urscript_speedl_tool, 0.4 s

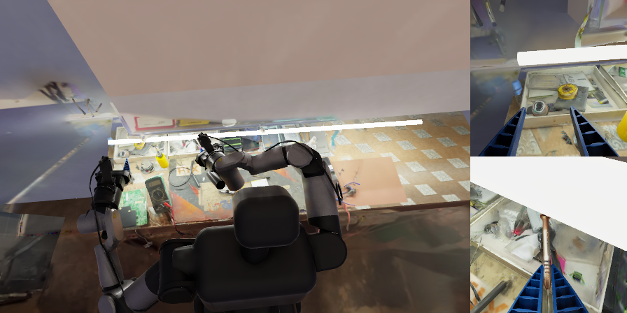R -162 1091 607, -45 58 68, 81 -5 58, 9. L -483 1016 515, -7 27 96, 100 5 6, 52. Camera 1145, -2 89 46, 100 2 0

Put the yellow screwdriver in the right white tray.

speedl(in_tool([0.001, -0.002, 0.000, 0.00, -0.01, -0.01]), a=5) # right
rq_move(184) # right
speedl(in_tool([0.000, 0.000, 0.000, 0.00, 0.00, 0.00]), a=5) # left
rq_move(124) # left
